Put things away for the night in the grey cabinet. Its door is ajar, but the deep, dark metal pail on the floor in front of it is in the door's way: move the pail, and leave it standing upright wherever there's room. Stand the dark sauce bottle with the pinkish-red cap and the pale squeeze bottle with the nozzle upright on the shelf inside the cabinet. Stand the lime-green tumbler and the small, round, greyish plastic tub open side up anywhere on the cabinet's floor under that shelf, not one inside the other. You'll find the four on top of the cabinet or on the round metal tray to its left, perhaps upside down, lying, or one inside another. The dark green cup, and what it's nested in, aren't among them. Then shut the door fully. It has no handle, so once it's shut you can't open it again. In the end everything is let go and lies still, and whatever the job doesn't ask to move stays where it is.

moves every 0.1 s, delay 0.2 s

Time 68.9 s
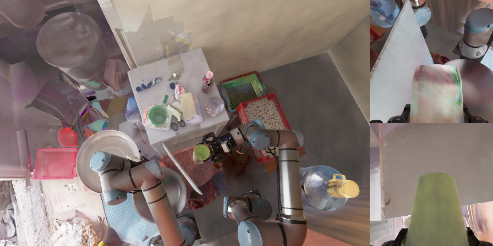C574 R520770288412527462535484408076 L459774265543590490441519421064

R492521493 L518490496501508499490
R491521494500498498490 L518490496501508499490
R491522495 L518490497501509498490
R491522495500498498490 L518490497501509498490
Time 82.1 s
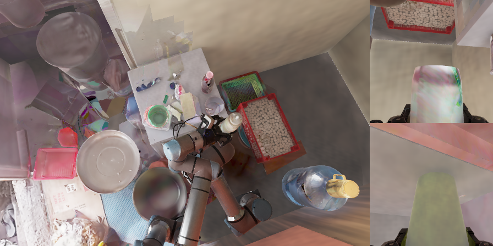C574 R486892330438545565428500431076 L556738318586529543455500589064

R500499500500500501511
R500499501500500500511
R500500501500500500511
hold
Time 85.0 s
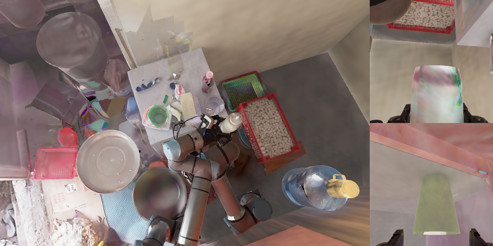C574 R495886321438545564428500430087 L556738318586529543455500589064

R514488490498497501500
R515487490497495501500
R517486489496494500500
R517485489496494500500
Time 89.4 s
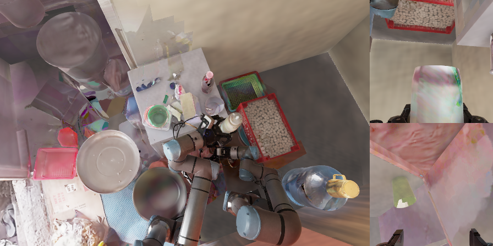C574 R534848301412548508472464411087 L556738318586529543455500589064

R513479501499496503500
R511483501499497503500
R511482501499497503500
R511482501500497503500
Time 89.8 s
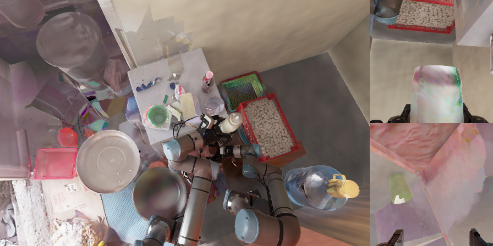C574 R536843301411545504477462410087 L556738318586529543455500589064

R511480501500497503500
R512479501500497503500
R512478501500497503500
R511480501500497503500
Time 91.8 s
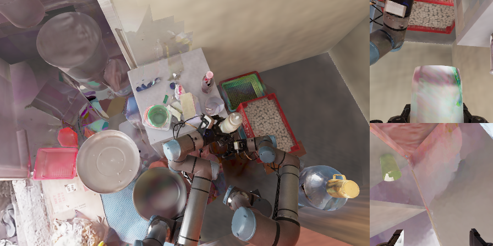C574 R548819302407536494491462408087 L556738318586529543455500589064

R509477501501497502500
R509477501502497502500
R509477502502497502500
R509477502502497502500
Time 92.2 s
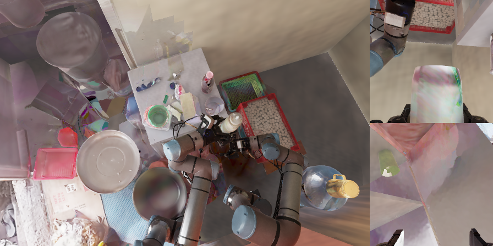C574 R550814303406534492494463407087 L556738318586529543455500589064

R509477502502497502500
R509477502502497502500
R509476502502497502500
R509477502501497502500
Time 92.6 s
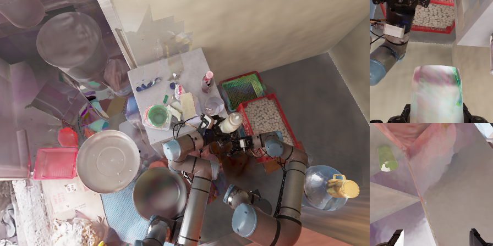C574 R553808303406533490497464407087 L556738318586529543455500589064

R509476502501497502500
R509476502501498503500
R508476502502498503500
R508476502502498503500
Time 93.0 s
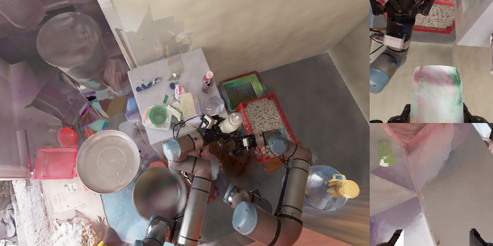C574 R555803304406532488500466406087 L556738318586529543455500589064

R508476502502497502500
R508476503502497502500
R508476503502497502500
R508477503502497502500
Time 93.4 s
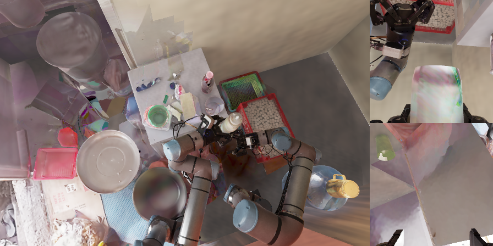C574 R556797304405530487503467406087 L556738318586529543455500589064

R508477503502497502500
R507477503502497502500
R507476503502497502500
R507476503502497502500
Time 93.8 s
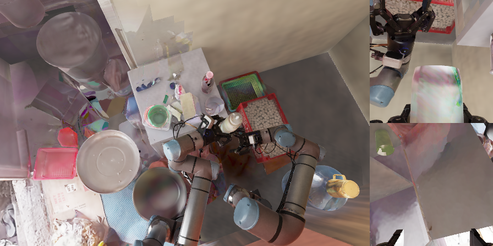C574 R558791305405528485506469405087 L556738318586529543455500589064

R507476504502497502500
R507476504502497502500
R507476504502498502500
R507476504502498502500
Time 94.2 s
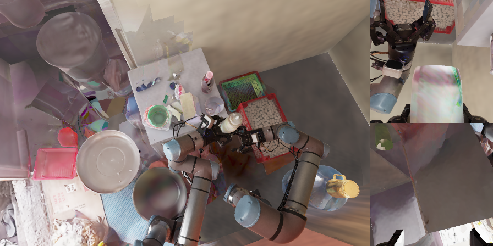C574 R560786305405527483508470405087 L556738318586529543455500589064

R506476504502498502500
R506476504503497502500
R506476504503497502500
R505476504503497502500
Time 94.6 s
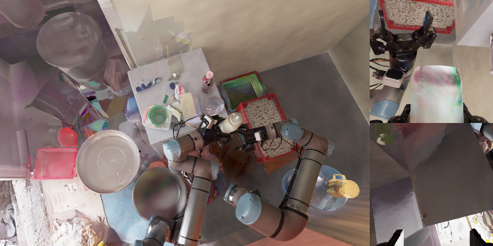C574 R561780306405526481511472405087 L556738318586529543455500589064

R505476504502497503500
R505476505502497503500
R505476505502497503500
R505476505502497502500
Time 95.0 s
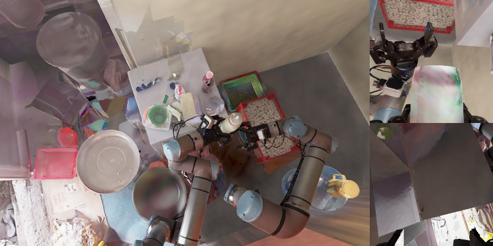C574 R563775307405525480514475404087 L556738318586529543455500589064

R505476505502497502500
R504476505503497502500
R503476505503497502500
R503476505503497502500
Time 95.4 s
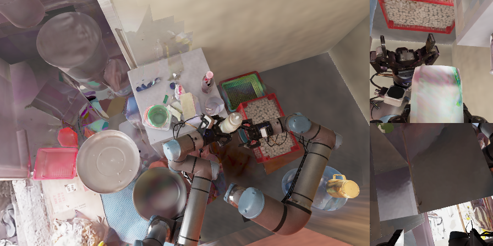C574 R564768308405523478517477404087 L556738318586529543455500589064

R503476506503497502500
R503476506502497502500
R503476506502497503500
R502476506502497503500
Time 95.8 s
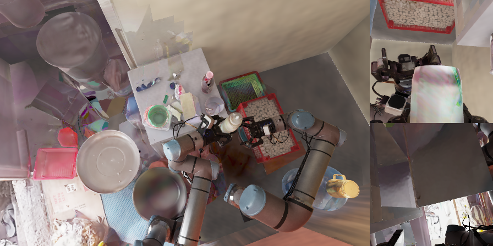C574 R565762309405522476519480404087 L556738318586529543455500589064

R502476506502497503500
R501476506503497502500
R501476506503496502500
R501476506503496502500
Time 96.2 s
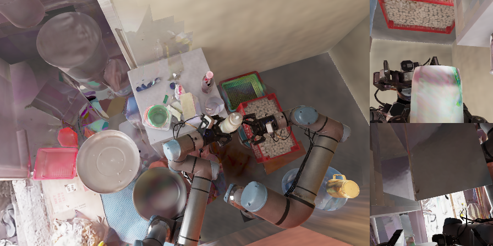C574 R565757311406520474522482404087 L556738318586529543455500589064

R501476506503496502500
R501476507503496503500
R501476507502497503500
R500478506502497502500
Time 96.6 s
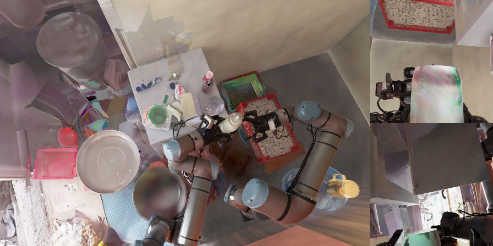C574 R566751312406520472525485404087 L556738318586529543455500589064

R500479506502497502500
R500478506502497502500
R500478507503497502500
R499477507503497503500
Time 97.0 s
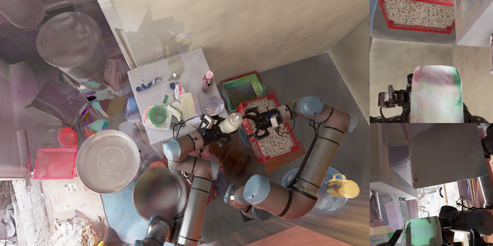C574 R566745314406518470528487405087 L556738318586529543455500589064

R499477508503497503500
R499476507503497503500
R499477507502497503500
R499477507502497502500
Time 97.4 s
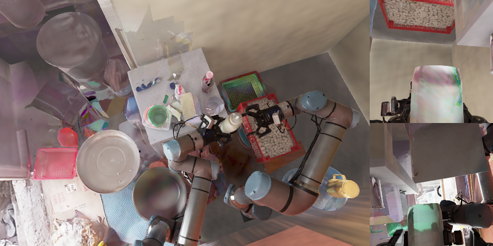C574 R566740316407517468530490405087 L556738318586529543455500589064

R499477507503497502500
R499477507503497502500
R499477507503497503500
R498477507503496503500
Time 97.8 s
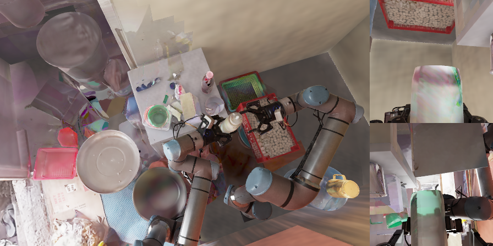C574 R566734317407516466533493406087 L556738318586529543455500589064

R498478507502497503500
R498478507503497503500
R498478507503497503500
R498477507503497503500
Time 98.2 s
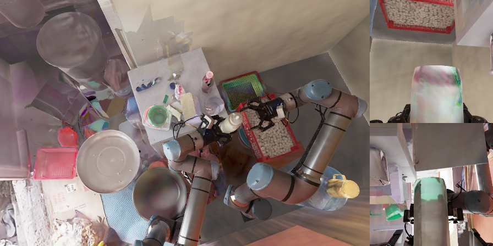C574 R566729319408515465535496407087 L556738318586529543455500589064

R499479506503497502500
R499484505502498502500
R499490503
R499494502
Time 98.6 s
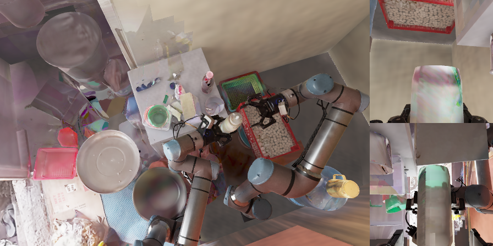C574 R565723320408514463538499407087 L556738318586529543455500589064

R500497501
hold
hold
hold
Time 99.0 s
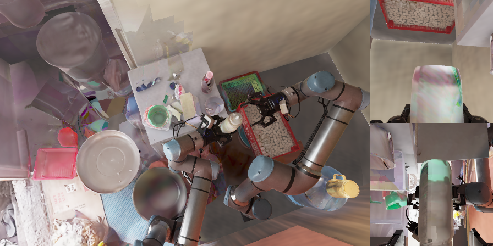C574 R565721321408513462538500408087 L556738318586529543455500589064

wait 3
R494502497
R489504494
R485506492
R482506490
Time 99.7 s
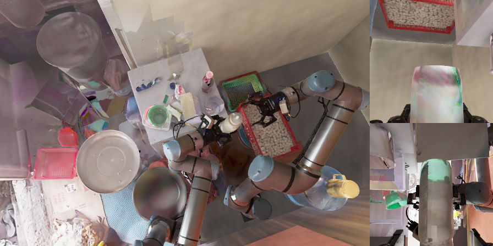C574 R565721321408513462539500408087 L556738318586529543455500589064

R480506490
R479505490
R478505490
R477505490
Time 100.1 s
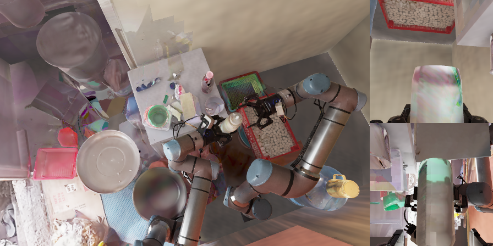C574 R561723319409513462539500408087 L556738318586529543455500589064

R477504490
R477504490
R479503491
R480503491
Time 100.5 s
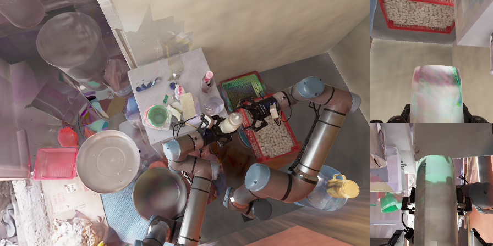C574 R556724317409513462539500408087 L556738318586529543455500589064

R481503492
R484503493
R487503494
R491502496
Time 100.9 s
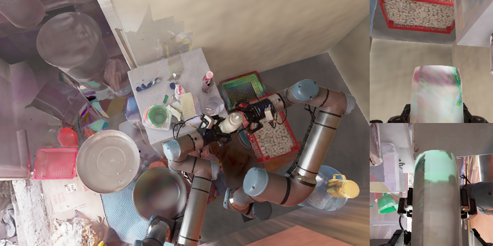C574 R551724314409513462539500408087 L556738318586529543455500589064

R494501497
R497501499500500499460
R498500499500500499460
R499500500500500499460
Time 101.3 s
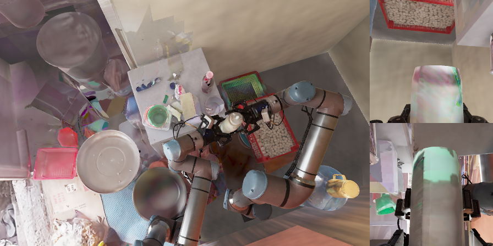C574 R548725313409513462539500408087 L556738318586529543455500589064

hold
R500500500500500500460
R500500499500500500460
R500500499500500500460
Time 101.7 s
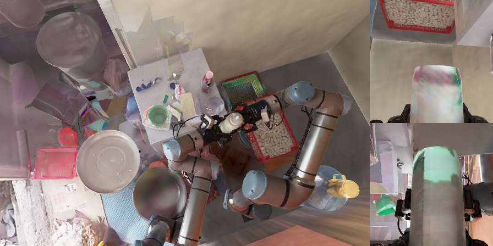C574 R548725313409513462539499408064 L556738318586529543455500589064

R500500499500500500460
hold
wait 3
L500500500500500501522
L500500500500500501522
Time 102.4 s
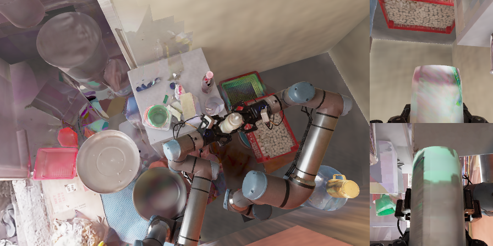C574 R548725313409514462539500408064 L556738318586529543455500590064

L500500500499500501522
L499500500500500500522
L500499500500500500522
L500499500500500500505
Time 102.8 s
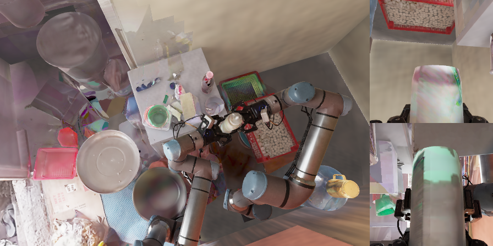C574 R548725313409514462539500408064 L556738318586530543455500589073

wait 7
L495498497
L489496495
L485495492
L481494491
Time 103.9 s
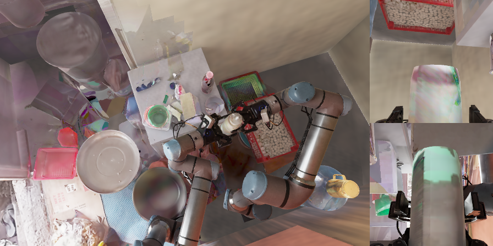C574 R548725313409513462539499408064 L556737318585530543455500589087

L483495491
L482495491
L483495491
L483495491
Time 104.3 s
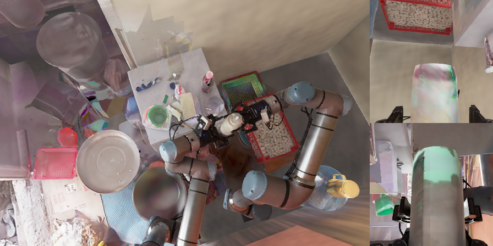C574 R548725313409513462539499408064 L553736316585530543455500589087

L483495491
L484496492
L485496492
L486497493
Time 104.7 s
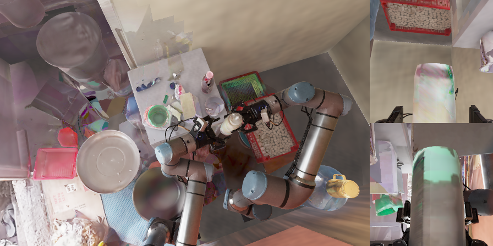C574 R548725313409513462539499408064 L548734314585530543455500589087

L488497494
L489497494
L490498495
L491498495
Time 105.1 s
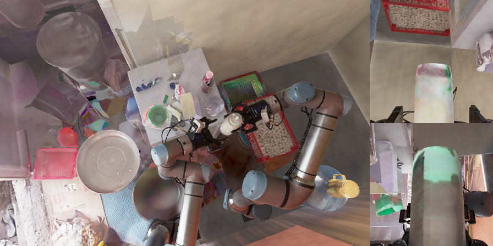C574 R548725313409513462539499408064 L545733312585530543455500589087

L492498496
L492498496
L493498496
L494498497
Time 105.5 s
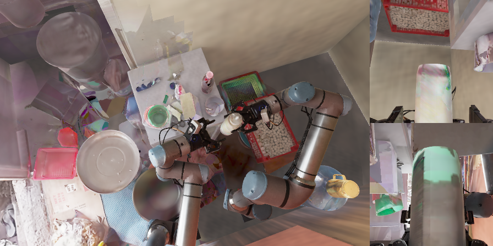C574 R548725313409513462539499408064 L543733311585530543455500589087

L494498497
L495498497
L495498497
L496498498
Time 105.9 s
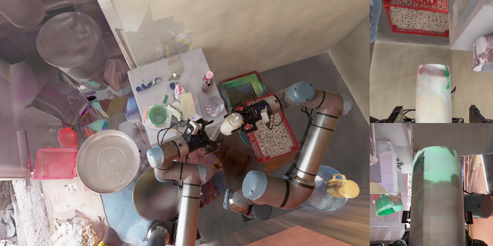C574 R548725313409513462539499408064 L541732311585530543455500589087

L496498498
L496499498
L496499498
L496499498
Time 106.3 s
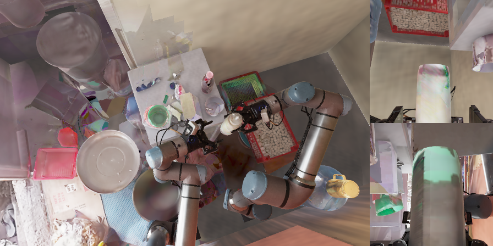C574 R548725313409513462539499408064 L540732310585530543455500589087

L496499498
L497499498
L497498498
L497498498
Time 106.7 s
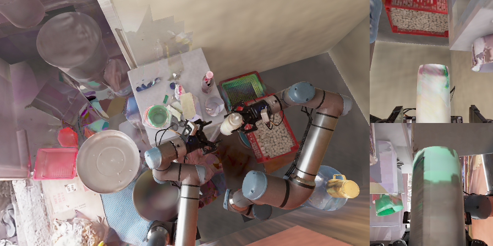C574 R548725313409513462539499408064 L539732310585530543455500589087

L497499498
L498499499
hold
hold
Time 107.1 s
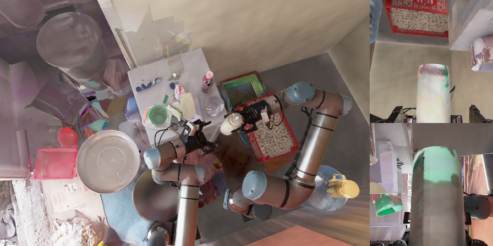C574 R548725313409513462539499408064 L538731309585530543455500589087

hold
R500506498 L496502499498502502495
R500511496 L492504499495503504495
R500514496 L491505499494503505495
R500518494500501499490 L489506497492503506488
R500520494 L487508496491503507491
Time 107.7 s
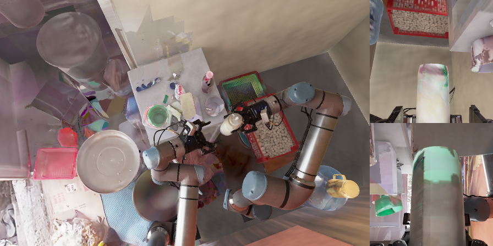C574 R548725313409513462539500408064 L538731309585531542456500590087

R500522493499502499490 L486509495491504507493
R500522493 L486508495491504507493
R500522493499502499490 L485508493491504506489
R500522492 L485508492491503506491
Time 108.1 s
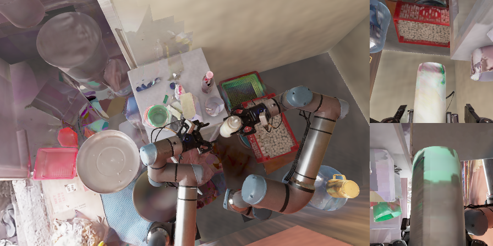C574 R548730311408514462538499408064 L534733308585539537459505591076

R499523492499502498490 L485509490491503506491
R499524492 L485509489491503506491
R499524492 L485509489491503506500
R500519494 L488507492493502504500
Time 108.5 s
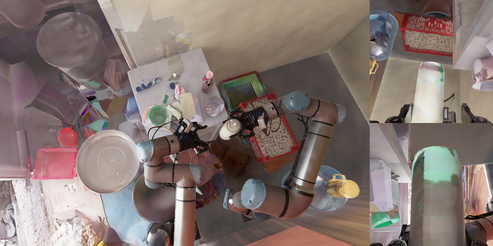C574 R548735309408515463537498407064 L531735306583546531461509592067

R499518494499502499490 L488507491493502504490
R499519493 L488507490494502503490
R498520492 L487507489493502503490
R498522491499502498490 L487507487493502503490
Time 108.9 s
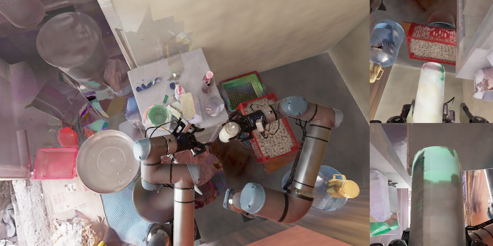C574 R548740308408515464536497407064 L528736304582551526462513592066

R497523491 L486508487493502504500
R497523491 L486508486492502504500
R497521492500502498490 L487507487493502503500
R497521492 L487508487493501503489
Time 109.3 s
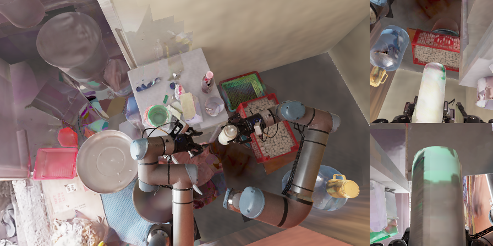C574 R547745306408516465535497406064 L525737301581554523463517592056

R496522492 L487508487494501503489
R496522491499502499490 L486508486494501503489
R495523491 L486508486494501502490
R495523491499502498490 L485508485494501502500
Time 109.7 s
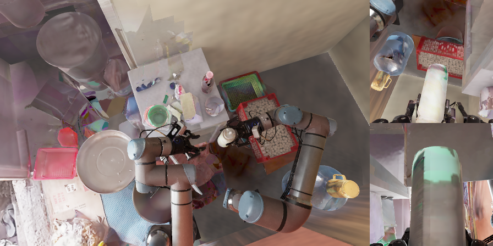C574 R546750304407517466534496406064 L522739298580557518464521591056

R495523491 L485508485493501502500
R495523491 L485508485493501502500
R495521491500501498490 L486508487494501502500
R494521491 L486509487494501502488
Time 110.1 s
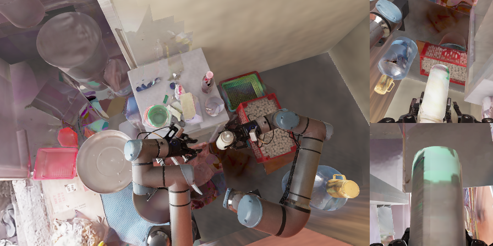C574 R545755302407518467532495405064 L518741294579559515464525590045

R493521492500501498490 L486509487495501502488
R493522492 L486510487495500502488
R492523492499501498490 L486510487495500502490
R492523492 L485511487495500502500
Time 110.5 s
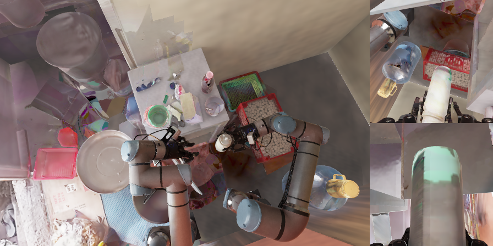C574 R544761299407520468531495405064 L515743290578561511465529589040

R492523492499501498490 L485510486495500501500
R492523492 L485510486495500501500
R492522492 L486510487495500501500
R491522493500501498490 L486510487495500501489
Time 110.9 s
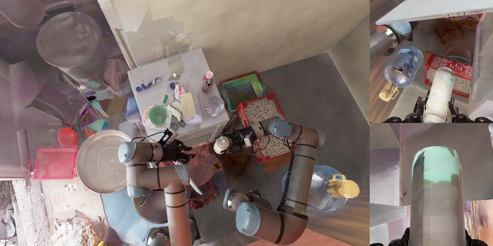C574 R542766297407521469530494405064 L511745287577563508464532588033

R491522494 L485511488495500501489
R490523494 L485512489495500501489
R490523495500501498490 L485513489495500501490
R490523495 L485514489495500501500
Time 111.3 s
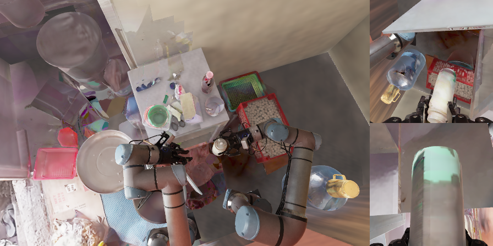C574 R540771296407522470530493405064 L508747284577564506464535586029

R490523495 L485514489495500501500
R490524495499501498490 L484514489495500501500
R490522496 L485514489496500501500
R490522497 L485515490496499501490
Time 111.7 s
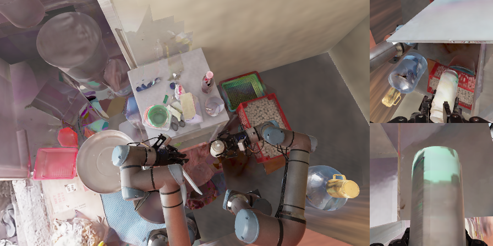C574 R538776295408524470529493405064 L504750281576564504464538585022

R489522498500500498490 L486515491496499500490
R489523498 L486516491496499500490
R489523499500500498490 L486517491496499500490
R489523499 L486517491496499500500
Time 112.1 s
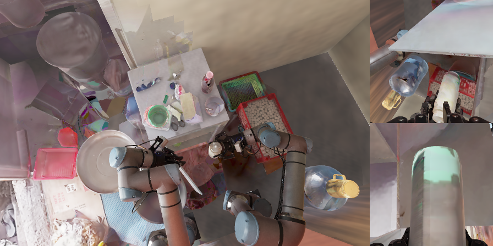C574 R536782294408525471528492404064 L501753278576565502463540584018

R489523499499501498490 L485518491496499500500
R488523499 L485518491496499500500
R489522499 L486517492496500500500
R489522500500501498490 L487517493496500500489
